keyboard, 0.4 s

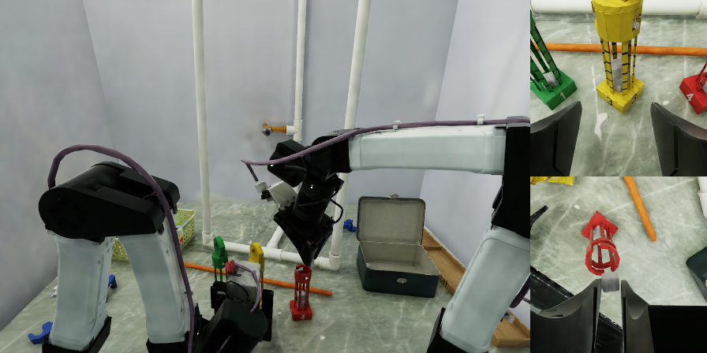R 90 362 508, -17 92 34, 68 -14 72, 16. L -31 471 485, 20 9 98, 98 1 -20, 64. Camera 520, 0 35 94, 100 0 0

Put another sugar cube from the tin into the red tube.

R> d3 f8 s2 k1 l1 x16
